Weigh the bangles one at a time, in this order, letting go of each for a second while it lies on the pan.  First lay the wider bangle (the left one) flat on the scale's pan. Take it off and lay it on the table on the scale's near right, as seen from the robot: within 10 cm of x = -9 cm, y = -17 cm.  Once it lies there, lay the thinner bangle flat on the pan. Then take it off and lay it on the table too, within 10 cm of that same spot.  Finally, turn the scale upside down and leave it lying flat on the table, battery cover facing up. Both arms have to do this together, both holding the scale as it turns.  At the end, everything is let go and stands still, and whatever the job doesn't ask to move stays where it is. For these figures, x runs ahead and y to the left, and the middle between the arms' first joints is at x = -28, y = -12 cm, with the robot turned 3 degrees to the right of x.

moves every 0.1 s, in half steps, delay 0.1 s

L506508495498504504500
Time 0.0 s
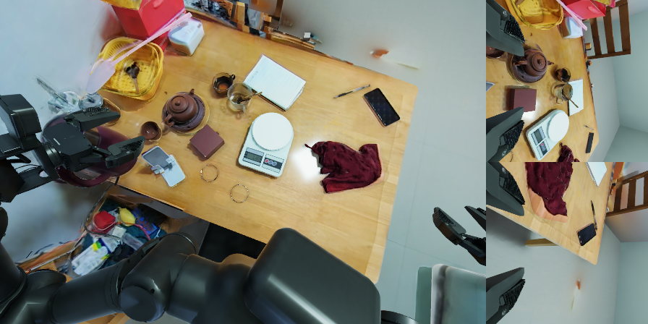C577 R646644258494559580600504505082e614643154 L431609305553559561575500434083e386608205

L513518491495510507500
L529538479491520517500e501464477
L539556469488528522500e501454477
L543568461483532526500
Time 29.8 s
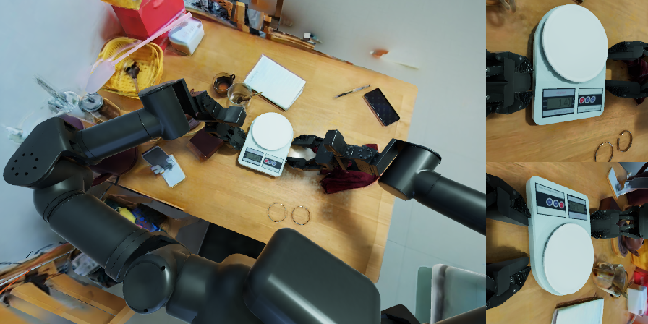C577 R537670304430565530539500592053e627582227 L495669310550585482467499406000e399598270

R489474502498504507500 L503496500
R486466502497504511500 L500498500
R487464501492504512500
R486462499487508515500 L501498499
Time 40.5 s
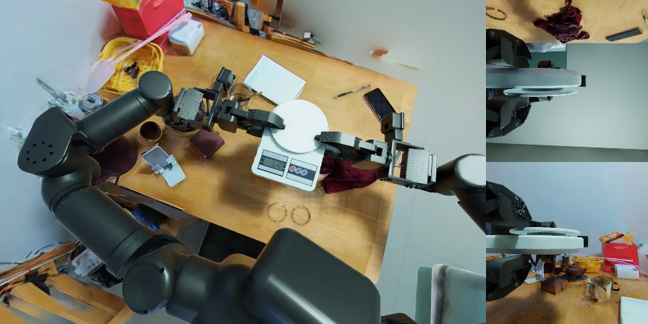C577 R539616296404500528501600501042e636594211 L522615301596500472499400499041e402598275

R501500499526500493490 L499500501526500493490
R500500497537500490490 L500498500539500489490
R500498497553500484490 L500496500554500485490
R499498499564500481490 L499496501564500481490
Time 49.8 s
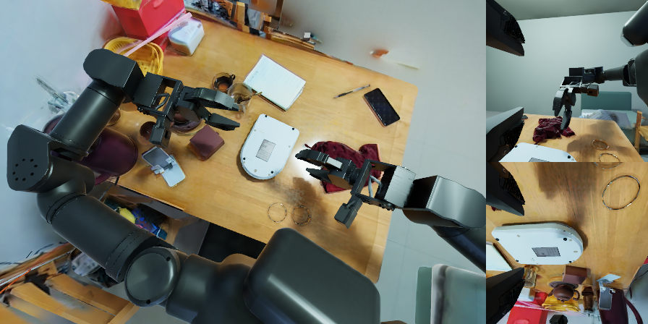C577 R538649289432564537444423530082e638600203 L499608306596500472500600500083e398600269

hold
hold
hold
hold
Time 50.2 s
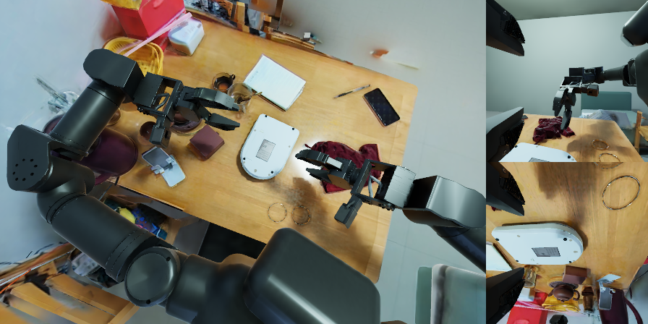C577 R538649289432564537444423530082e638600203 L499608306596500472500600500083e398600269

done
